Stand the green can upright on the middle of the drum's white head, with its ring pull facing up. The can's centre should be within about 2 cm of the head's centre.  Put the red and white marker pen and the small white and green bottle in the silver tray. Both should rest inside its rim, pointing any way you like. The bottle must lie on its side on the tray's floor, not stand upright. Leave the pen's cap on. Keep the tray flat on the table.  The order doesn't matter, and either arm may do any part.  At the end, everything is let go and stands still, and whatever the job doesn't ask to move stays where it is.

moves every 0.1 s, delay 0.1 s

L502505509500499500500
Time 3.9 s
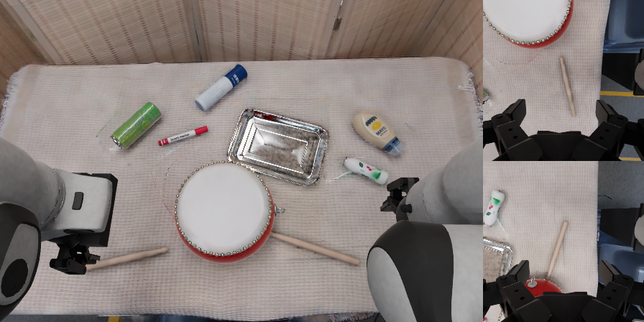C568 R560645270499600498499498400085e561558153 L438643273501600501499501400085e435559155

L504511517500498500500
L507517527500496500494
L508519530499496500494
L507517530500496500493
L507517529500496500500
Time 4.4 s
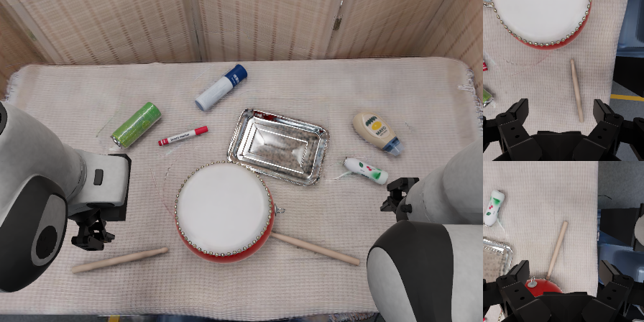C568 R560645270499600498499498400085e561558153 L441651285501600501504501400078e436554169

L507517529500496500495
L507518529499496500500
L506518530500495500494
L506518530500495500500
L507517529500496500494
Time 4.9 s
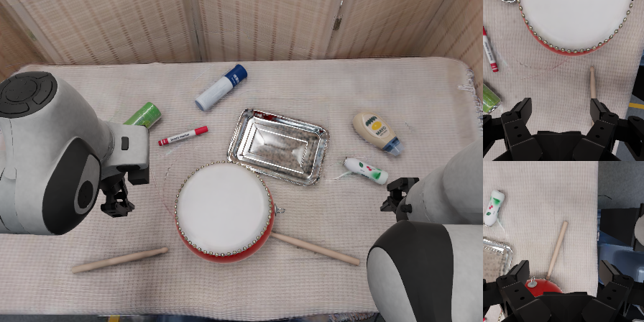C568 R560645270499600498499498400085e561558153 L443659298500600501511501401070e437551187

L507517530500496500500
L506518530500496500495
L506518529500496500500
L506518529500496500495
L506518530500496501500
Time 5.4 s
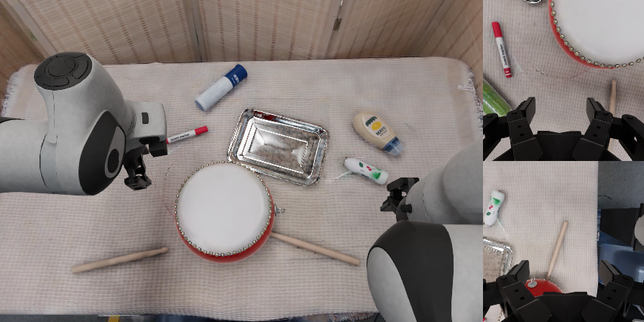C568 R560645270499600498499498400085e561558153 L447669312501600501518501402063e438552206

L505518529499496501493
L506518530499496501500
L506518530500496500494
L507518530500496500500
L506518529500496500493
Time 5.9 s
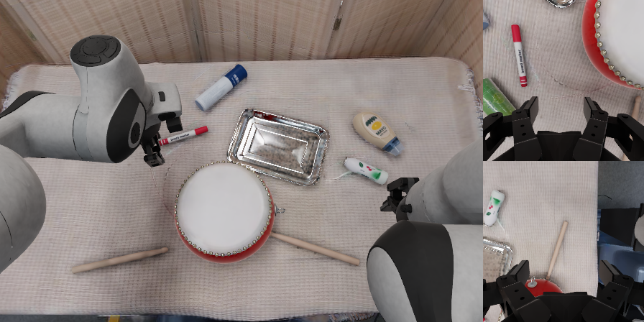C568 R560645270499600498499498400085e561558153 L450678327501600500525500403054e438558223

L506518530500496501500
L506518530500496501495
L506518529500496501500
L505518527500497500500
L504516522500497500500
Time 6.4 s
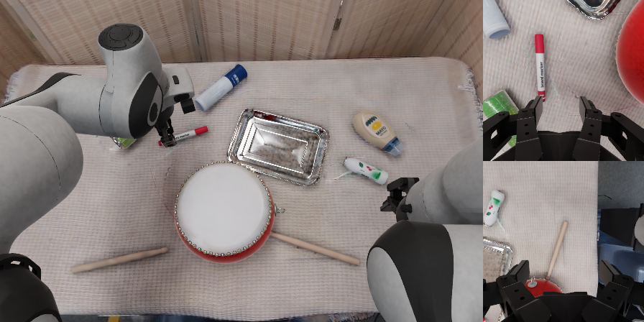C568 R560645270499600498499498400085e561558153 L453687342500600500532500405046e440566238

L502511514
L502508511
L502508510
L501507507
L501507506
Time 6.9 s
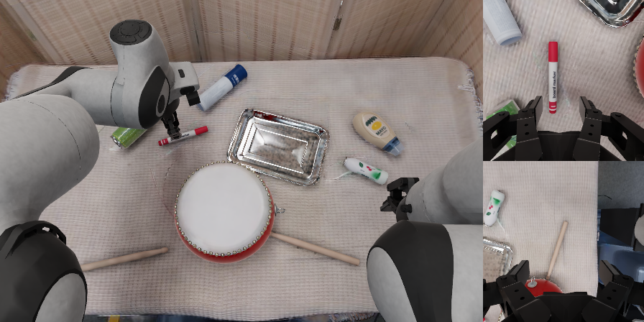C568 R560645270499600498499498400085e561558153 L454692348500600500534500406046e440572245

L500504506500499501500
L501506507
L501508505
L500506504
L499504505
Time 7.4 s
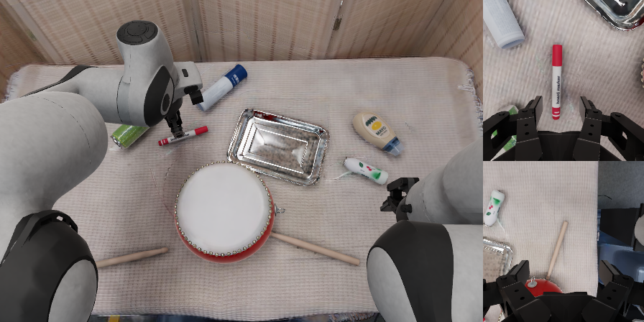C568 R560645270499600498499498400085e561558153 L455695351500600500534500406046e441575248

L500506505
L501506504
L500504503
L499501502
hold
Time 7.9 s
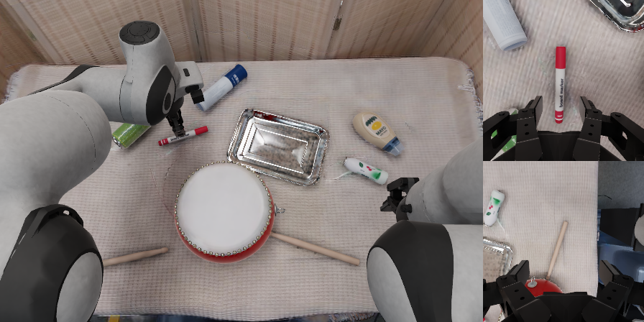C568 R560645270499600498499498400085e561558153 L455697352500600500535500406046e441576250

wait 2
L500510501
L501519501500502500500
L501525502
L501522502
L500511502
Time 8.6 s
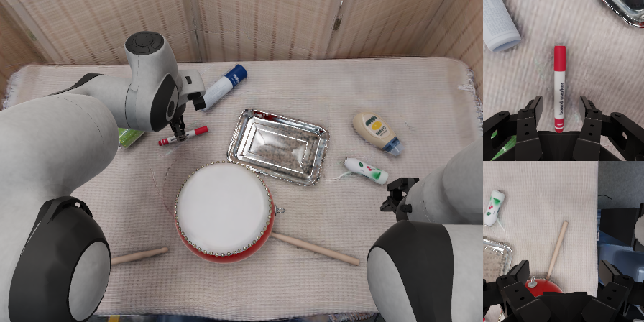C568 R560645270499600498499498400085e561558153 L455705352500600500533500406046e442580252

L500507501500501500500
L500508501
L500511501
L500511501
L500504501
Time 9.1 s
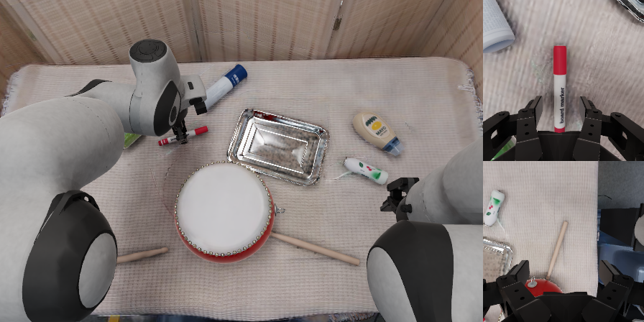C568 R560645270499600498499498400085e561558153 L455710353500600500532500405046e442582255

L500503501
L500505501
L500506500
L500506501500500500487
L500505501500500500487
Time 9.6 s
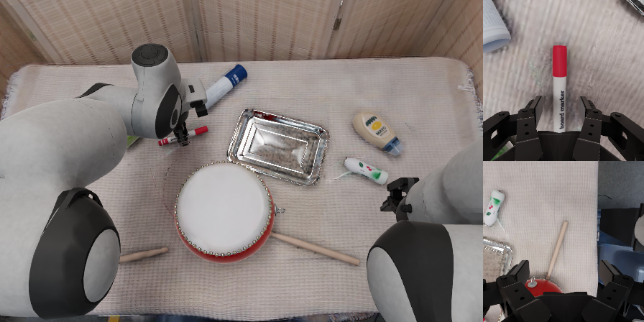C568 R560645270499600498499498400085e561558153 L455713353500600500532500405044e442584256

L500505500500500500491
L500503500500500500466
L500500501500500500467
L500499501500500500469
L500500500500500500478
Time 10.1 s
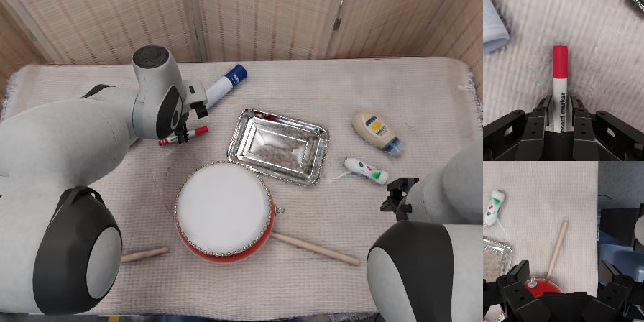C568 R560645270499600498499498400085e561558153 L455714353500600500532500405019e442585256

L500500499500500500485
L500500499500500500485
L500490499500501500485
L500480499
R503506508500502500500 L500468499500503500490
R506513516500504500500 L500465498500505500490
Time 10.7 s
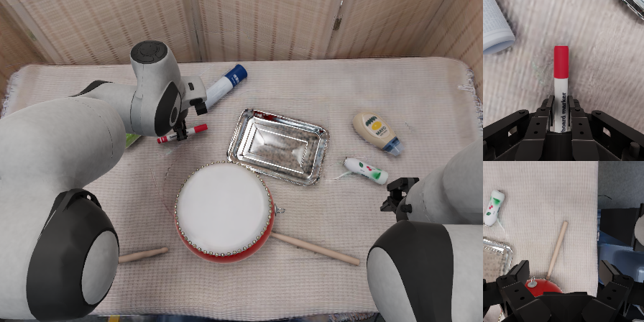C568 R560645271499600498499498400085e561558155 L455709353500600500531500405015e442582255

R509520525500505500500 L508469498499508500490
R510521528500506500500 L515473498499510500490
R509520528500506499495 L526485499500510500490
R509520527500506499495 L531494499500509500490
R510520527500506499495 L534502499499508500490
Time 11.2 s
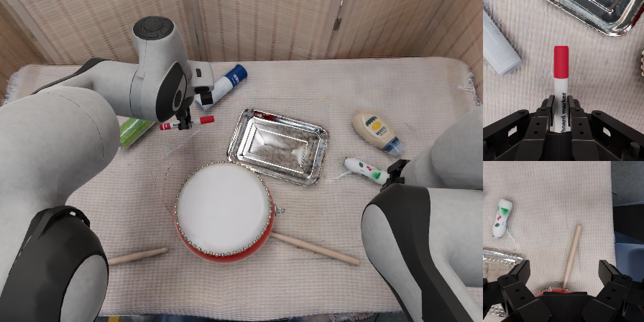C568 R564656284499600498488498401080e560553172 L465696353500600500514500401015e444577250

R510520527500506500500 L533502501499508500490
R510520527500506500500 L532501502500508500490
R509521528501506500500 L532502501500508500490
R509520527501506500500 L533502501500509500490
R510520527500506500500 L533502501500509500490
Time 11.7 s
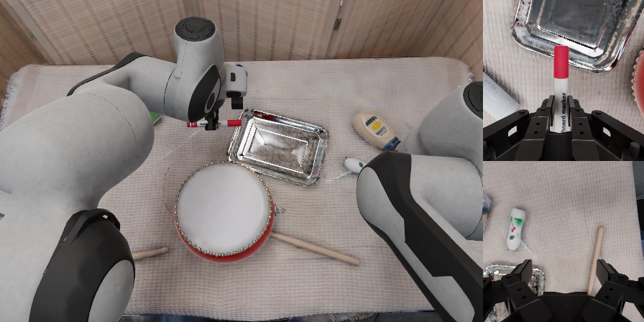C568 R569666296499600499478499402078e561551190 L481697353500600500500500400015e448580252

R510520527500505500496 L532502501500508500490
R510521528500505500500 L532502500499508500490
R509521527500506499494 L533502501499508500490
R509521527500506499500 L533501502500508500490
R510520528500506499500 L533502502500508500490
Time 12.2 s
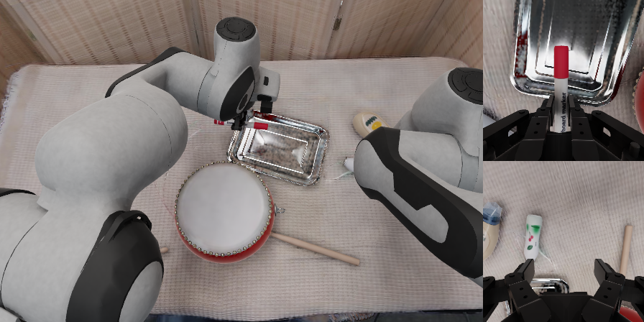C568 R573677310500600499468499405072e563553208 L498698354500600500485500401015e454585254

R511521527500506500500 L533502501499508500490
R510520526500505500500 L529506501499507500490
R507518522500504500500 L524508501500505500490
R504512514 L514507501
R503509510500502500500 L510506501500502500490
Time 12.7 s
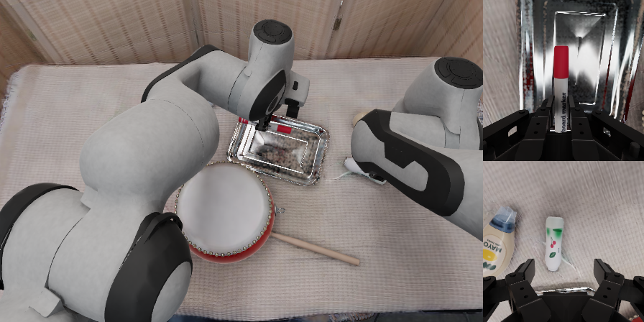C568 R577687322500600499460499408072e565559224 L513701354500600500473500404015e460592257

R503509509 L509506502
R502508507 L508505500
R502507506500501500500 L506505500
R502505505 L504504501
R502504504 L503503501
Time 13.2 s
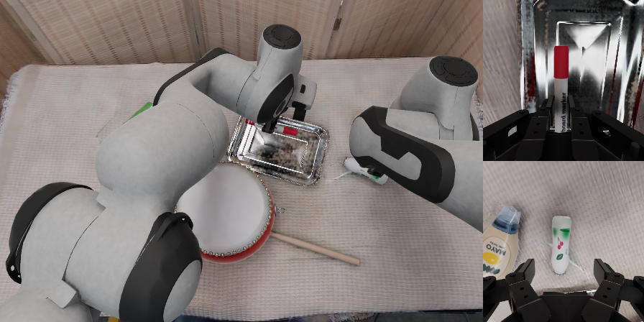C568 R578690325500600499458499409072e565561228 L517703354500600500472500404015e462595258

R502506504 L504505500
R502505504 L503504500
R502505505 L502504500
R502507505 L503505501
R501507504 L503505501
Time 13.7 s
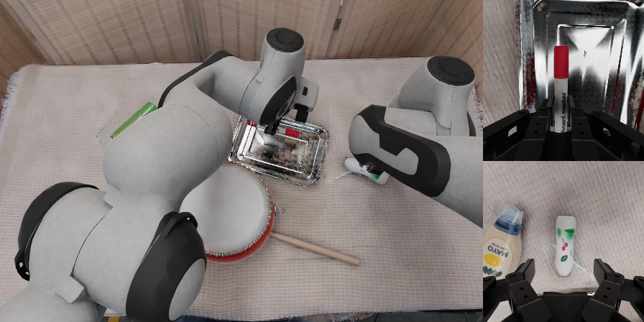C568 R579692327500600499458499409072e566563231 L518706354500600500472500404015e463597259

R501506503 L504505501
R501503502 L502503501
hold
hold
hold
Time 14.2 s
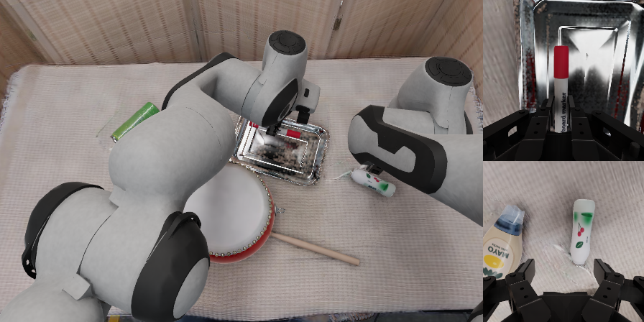C568 R579694328500600499458500409072e566564232 L519708355500600500472500404015e464599259

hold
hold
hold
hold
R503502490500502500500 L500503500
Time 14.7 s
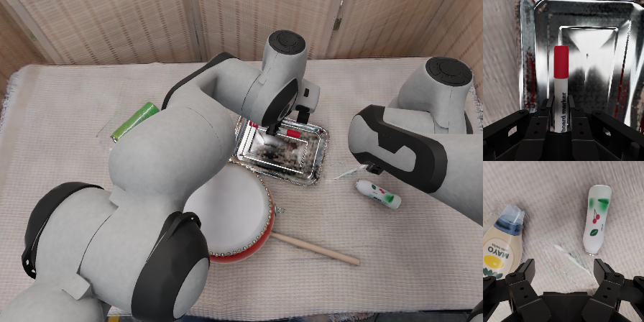C568 R579694328500600499458499409072e566563231 L519707355500600500472500404015e464599259

R505503481500503500500 L500507500
R508503470501503500500 L500511500
R507502468501503500500 L501511501
R507508468501503500500 L500509501
R507513471501503500500 L500508501
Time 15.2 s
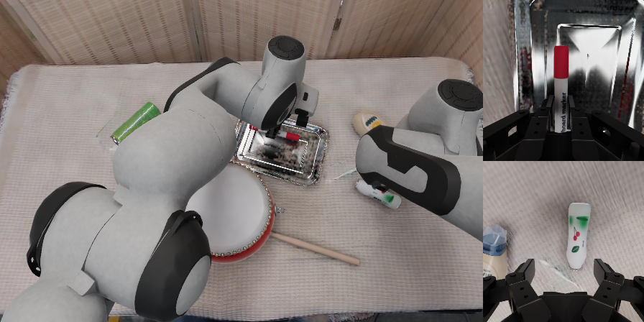C568 R583696315500600499453499412072e567561227 L519712354500600499472499404015e464601260

R504521481 L500506501500501500517
R502522489500501500500 L501503501500501500517
R500516498 L501500502501500500517
R500512500 L500500501500500500509
R500509501
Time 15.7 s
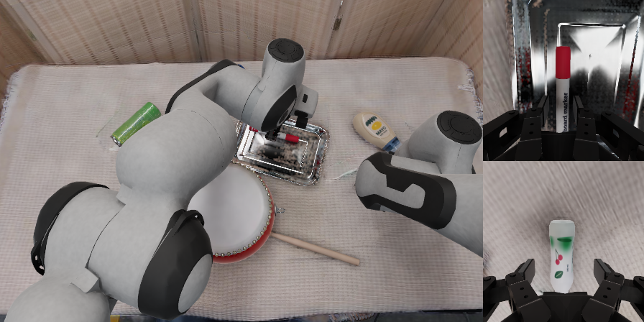C568 R585705309500600499451499413072e568562228 L520713355500600500471500404032e465602260

R499508500
R499508501
R499506501
R499504501
R500506500
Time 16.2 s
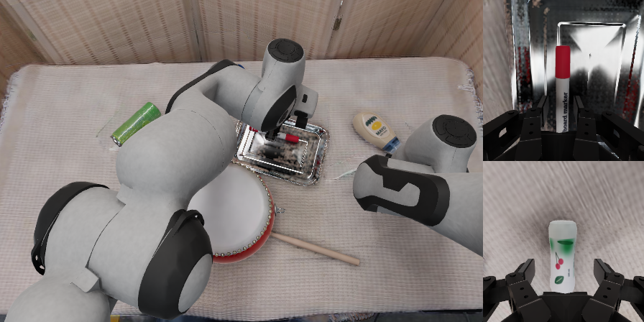C568 R585709309500600499451499413072e568563231 L519713355500600500471499404032e465602260

R500505500
R499506500
R499507501501500500479
R499506501501500500479
R499505500500500500482
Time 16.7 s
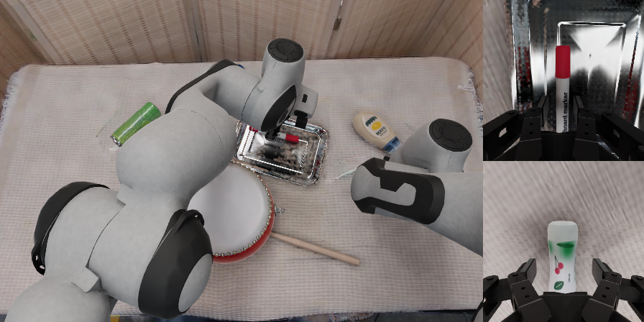C568 R585712309500600500451500413059e568565233 L519713355500600499471499404032e465602261

R499503500500500500460
R500500501500500500460
R500500501500500500460
R499500500500500500460
R499501500500500500466
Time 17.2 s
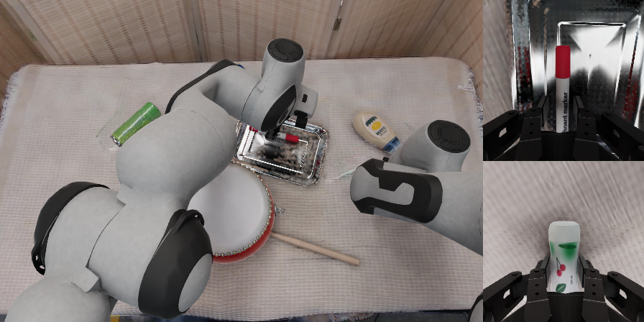C568 R585713309500600500451500413033e568565234 L519713355500600499471499404032e464602260

R499501499500500500467
R499494499500500500467 L500489500501497499500
R499486499 L500478500501494498500
R499476499 L499467499501492497500
R499472499 L499465498501491497500
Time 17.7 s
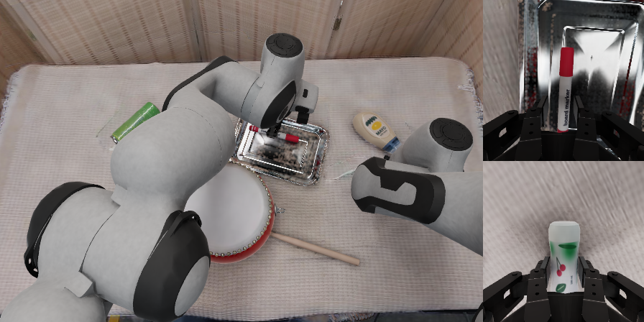C568 R584709309500600500451500413033e568564232 L520707355502600501477501403032e464598259

R498474499500498500490 L492470497501490497500
R496475500 L485473497501489496500
R489479503500497500490 L473483498501489496506
R483482507500497499490 L467492498501490496506
R478492510500497499490 L467500496501490497507
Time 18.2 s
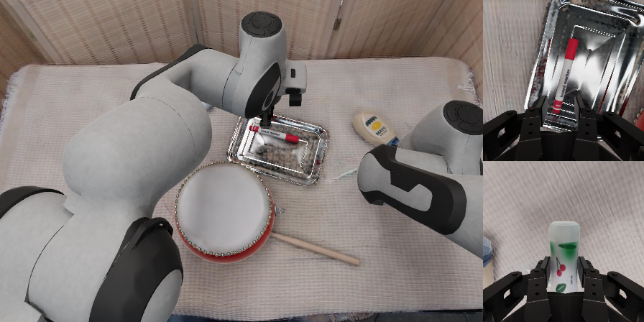C568 R582697310499600500454500411033e566559223 L512694355508600503496503400036e458586254

R478497511499498499490 L468500496502491497500
R478501511499498500490 L468498497502491497506
R478501512500498500490 L467498497501491496500
R477501511500498500490 L466499497501491497506
R477501511500498500490 L467499497501491497500
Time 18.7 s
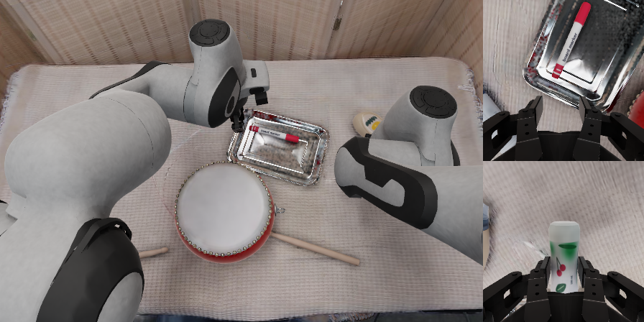C568 R570696316500600500458500409033e563560225 L494694354512599506514505401046e450579250

R477501512500498500490 L468499497502491497506
R478501512500498499490 L467499497502491497500
R478501511500498499490 L466499497501492497506
R477501512500498499490 L467498497501492497500
R477501512500498500490 L468498498501491496507
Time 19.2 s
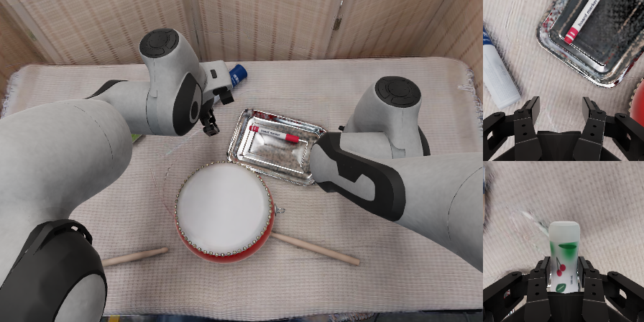C568 R556697322500600500462500407033e560562230 L475693353517598511532505405056e443574247

R478501512500498500490 L468499497502491497500
R478500512500498500490 L468499496502492497506
R478501512499498499490 L468498497501491497500
R477501512499498499490 L467499497501491497506
R477501512500498499490 L467499498501492497500
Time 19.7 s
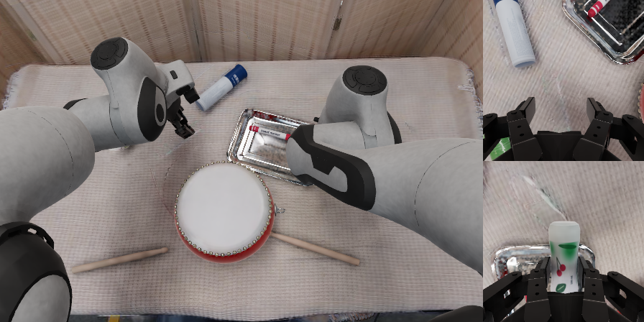C568 R545698328500600499466499406033e557565234 L457692353520597516548505412065e436570244

R478500511500498500490 L468499497501492497506
R478501511500498500490 L468498497501491497500
R478502512500498500490 L468498498502491497506
R477504512500498499490 L468499497502491497500
R481505510 L468499497501492497506
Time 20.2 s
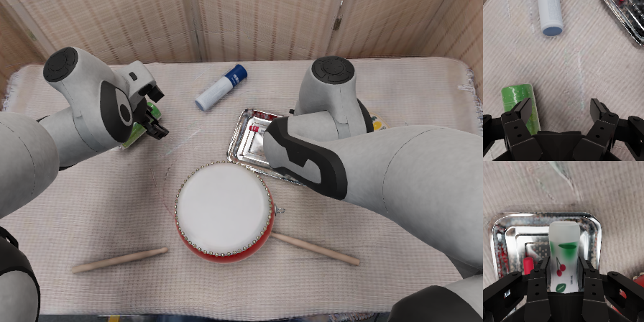C568 R534699333499600500470500405033e554569238 L441692352522595521561504421073e431569242

R484506509500499499490 L468499497501492497500
R490506506 L470498498501492497506
R492505504 L474499497501493497500
R495502503 L485499498501496498500
R496502503 L489499498501497499500
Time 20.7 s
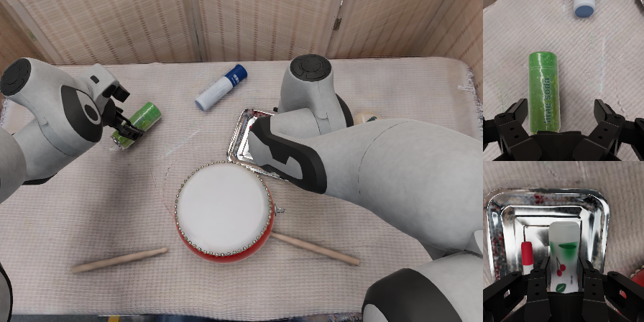C568 R527702336500600499471499404033e551572242 L425692351523594525572501430081e426568240

R496503502 L490499499501496499500
R497502502 L491499499
R496502502 L493500498
R497503502 L495500498500498500500
R496505502 L493500498
